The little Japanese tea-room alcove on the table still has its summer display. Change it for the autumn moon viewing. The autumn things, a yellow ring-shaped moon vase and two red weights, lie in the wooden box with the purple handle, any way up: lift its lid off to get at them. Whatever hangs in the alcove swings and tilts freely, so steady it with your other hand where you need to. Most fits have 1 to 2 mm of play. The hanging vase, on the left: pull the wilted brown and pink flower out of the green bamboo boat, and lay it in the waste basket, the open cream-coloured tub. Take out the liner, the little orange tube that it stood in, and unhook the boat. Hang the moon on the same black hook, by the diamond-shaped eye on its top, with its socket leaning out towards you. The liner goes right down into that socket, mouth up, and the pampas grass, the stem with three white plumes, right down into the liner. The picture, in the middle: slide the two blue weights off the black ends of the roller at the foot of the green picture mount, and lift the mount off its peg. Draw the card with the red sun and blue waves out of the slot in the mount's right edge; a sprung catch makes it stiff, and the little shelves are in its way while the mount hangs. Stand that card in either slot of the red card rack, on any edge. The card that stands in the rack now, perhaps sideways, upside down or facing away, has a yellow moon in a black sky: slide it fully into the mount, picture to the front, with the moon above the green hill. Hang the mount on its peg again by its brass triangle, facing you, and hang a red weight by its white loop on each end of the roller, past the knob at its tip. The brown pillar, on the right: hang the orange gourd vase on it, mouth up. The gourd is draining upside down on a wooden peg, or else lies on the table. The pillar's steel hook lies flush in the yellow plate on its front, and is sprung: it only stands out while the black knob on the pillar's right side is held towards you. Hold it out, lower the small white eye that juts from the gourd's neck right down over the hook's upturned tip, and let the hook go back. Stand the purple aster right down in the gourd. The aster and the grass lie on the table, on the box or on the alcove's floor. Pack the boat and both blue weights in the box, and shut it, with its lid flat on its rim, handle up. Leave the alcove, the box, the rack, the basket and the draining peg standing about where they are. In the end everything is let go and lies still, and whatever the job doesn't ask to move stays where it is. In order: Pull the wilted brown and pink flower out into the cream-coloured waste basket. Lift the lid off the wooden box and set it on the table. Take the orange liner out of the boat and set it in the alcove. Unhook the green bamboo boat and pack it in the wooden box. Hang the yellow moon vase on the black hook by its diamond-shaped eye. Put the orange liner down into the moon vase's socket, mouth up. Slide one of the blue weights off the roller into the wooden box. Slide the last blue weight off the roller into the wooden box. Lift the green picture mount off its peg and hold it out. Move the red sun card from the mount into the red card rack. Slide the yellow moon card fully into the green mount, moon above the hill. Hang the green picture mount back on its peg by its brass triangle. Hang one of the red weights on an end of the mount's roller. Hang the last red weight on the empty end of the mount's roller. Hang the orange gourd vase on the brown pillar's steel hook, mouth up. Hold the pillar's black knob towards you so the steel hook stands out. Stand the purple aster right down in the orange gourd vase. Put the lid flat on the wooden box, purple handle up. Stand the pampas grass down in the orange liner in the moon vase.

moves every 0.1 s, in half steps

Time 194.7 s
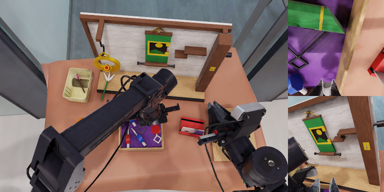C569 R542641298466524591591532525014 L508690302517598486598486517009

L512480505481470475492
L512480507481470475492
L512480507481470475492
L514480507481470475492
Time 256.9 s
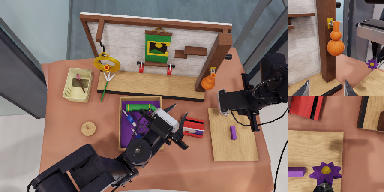C569 R570680310475596510496488599004 L527668306566506575574504433038

R470446506510516543496
R470444506510518545496
R469444510510518545496
R469444512512518545496
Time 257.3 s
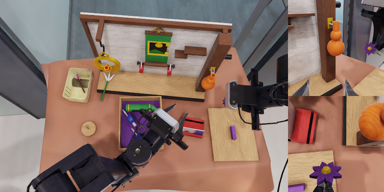C569 R566671311456588519509483598004 L527668306566506575574504433038

R469442512512516543496
R469440514512516543496
R469440514514516545496
R469440514514518545496
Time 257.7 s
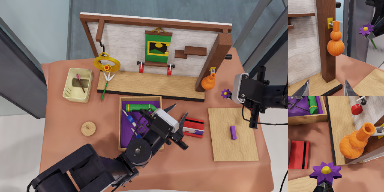C569 R561660313437570533526479594004 L527668306566506575574504433038

R471438517514518545496
R473436519514516545496
R473436519514516545496
R473436519514514545496
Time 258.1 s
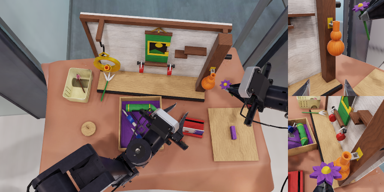C569 R557651315427550547543480588004 L527668306566506575574504433038

R473434521514514545496
R473432521516514545496
R473432525516514543496
R473430527516514543496
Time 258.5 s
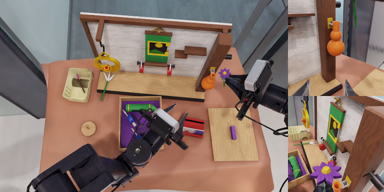C569 R552642318423526558556486581004 L527668306566506575574504433038

R481448529514512537496
R492468530511512527496
R497482526507510520496
R497484520507508516496
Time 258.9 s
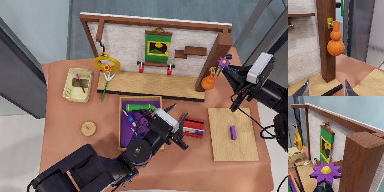C569 R550637323424510564563492577004 L527668306566506575574504433038

R497488518505506514496
R499490514505504510496
R500500508504504506496
R500506504
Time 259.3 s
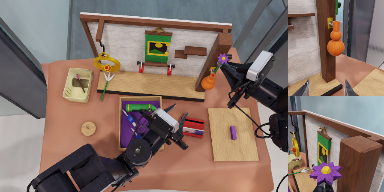C569 R550637325424505565565494576004 L527668306566506575574504433038

R500508502
R502504502
hold
hold
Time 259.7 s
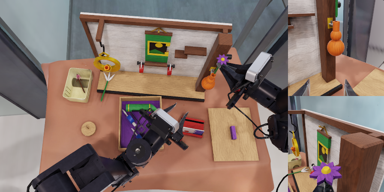C569 R550638325425505565565494576004 L527668306566506575574504433038

hold
R502504502498504502496
R504510502494506506496
R502512502496504504496
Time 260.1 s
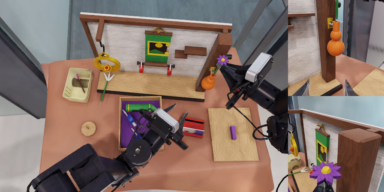C569 R550639325426505567567497574004 L527668306566506575574504433038

R500510502
R500508502
R500508500
R500508500
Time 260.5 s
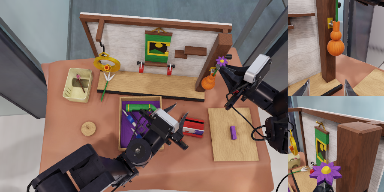C569 R550641325426505567567497574004 L527668306566506575574504433038

R500510500
R500512502
R500514502
R500514500
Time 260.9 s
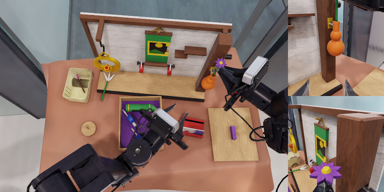C569 R550643325426505567567497574004 L527668306566506575574504433038

R500508500
hold
hold
hold
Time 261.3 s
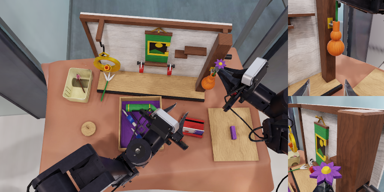C569 R550644325426505567567497574004 L527668306566506575574504433038

hold
R500508500 L470500508490496505500
R500516500 L441502517482490509500
R500514500 L447500517484490507500
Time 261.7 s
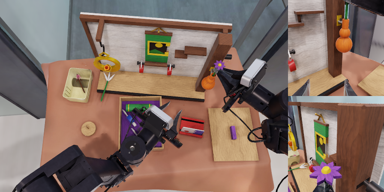C569 R550646325426505567567497574004 L521667308564512576577503436038

R500510500 L447506517482490509500
R500510500 L437508517477490513500
R500510500 L435506521477490511500
R498508500 L433508521475488513500
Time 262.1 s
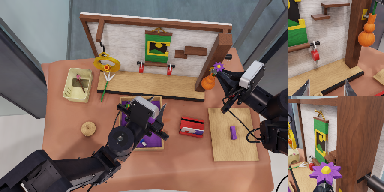C569 R550648325426505567567497574004 L511667311558523579581501441038

R500506500 L431512517473490515500
R500506500502500498496 L433510515475490513500
L433514515475488513500
L429514514473488513500
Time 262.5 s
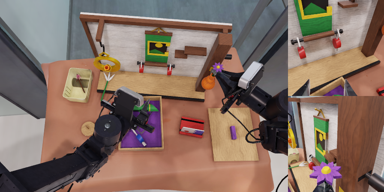C569 R550649325426505567567497574004 L497667315548540578585499448038

R500502500 L433512515475488511500
R500502500500500498515 L433508517475490511500
R500502500500500500515 L429508516475490513500
R500502500500500500511 L433506515477490513500
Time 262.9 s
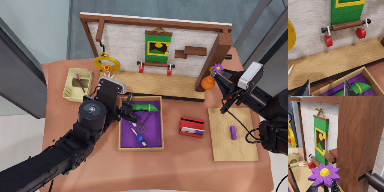C569 R550649325426505567567496574017 L484667319539554575589498455038

L433508513477488513500
L431508513475488513500
L433506513477490513500
R510500491 L431506513475490513500
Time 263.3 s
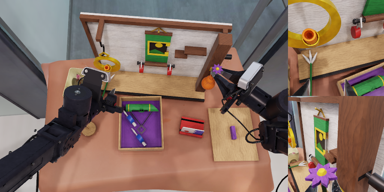C569 R550649325426505567567496574018 L471668323528566569593499463038

R519502483 L427506510473490513500
R521498481 L433504509477490513500
R523494475 L431506509477490513500
R527494471 L429506510475490515500
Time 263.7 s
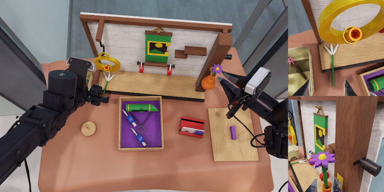C569 R555650321427505568568496573018 L458667327519577561595501470038

R519494479 L452508506480494509500
R519504475488506495500 L478512495488498505500
R528514465476516491500 L498510492494502502500
R534530462471522487500 L500504496
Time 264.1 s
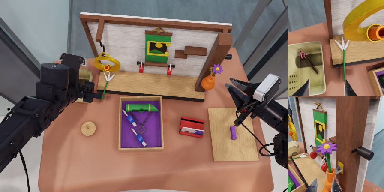C569 R558649316430511571571498571018 L454668328515580557596502472038

R532544464467524486500 L500504496
R528552461465524486506 L498506496
R526552461467522486506 L500504498
R524554461467522488505
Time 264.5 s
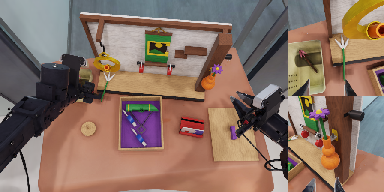C569 R564657308446534577582505556024 L454668327515581556596502472038

R522554461467524488500
R520554461467524488500
R520554461467524486500
R518556461467524486500
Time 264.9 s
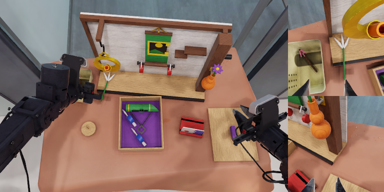C569 R568665301462553576591507541025 L454668327515581556596502472038

R518554459467522488500
R518554461467524488500
R518554461467524488500
R518556463467524488500
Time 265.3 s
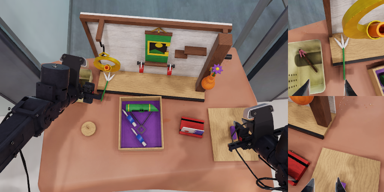C569 R570674295478570568596505526025 L454668327515581556596502472038

R518556465469526488500
R511536477480516495500
R511534483480516495500
R509534484480514495500
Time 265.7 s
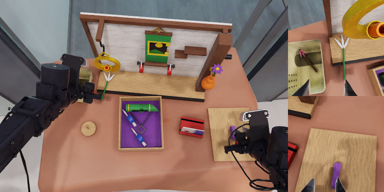C569 R572682291490580559599502514025 L454668327515581556596502472038

R509534484480516493500
R504518492488510495500
R504516498490508497500
R502516502490508497500
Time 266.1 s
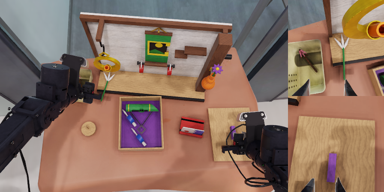C569 R573686289496585552600500508025 L454668327515581556596502472038

R502516502492508498500
R502514502492508498500
R502512502492508498500
R502512504494508498500
